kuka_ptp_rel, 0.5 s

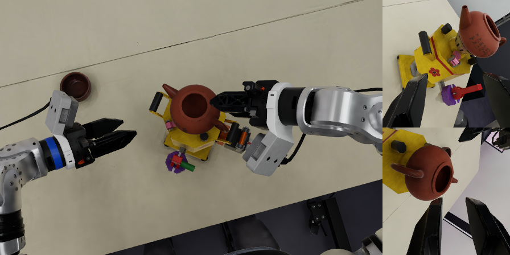R joints -108 -86 80 -16 15 -24 42, 282 -45 269, 36 70 -62, 17 60 78, 23. L joints -58 70 -29 15 -87 65 -51, 298 111 193, 20 -92 -34, -58 -39 71, 53. Camera 139 34 833, 21 -5 -98, -22 -97 0

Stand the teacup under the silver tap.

R: PTP_REL {A1 35.23, A2 -13.47, A3 23.39, A4 -6.95, A5 -42.00, A6 8.73, A7 -76.25}
R: GRIP(32.9)
L: PTP_REL {A1 17.22, A2 -1.70, A3 4.95, A4 -12.49, A5 -1.45, A6 -20.40, A7 40.25}
L: GRIP(71.2)
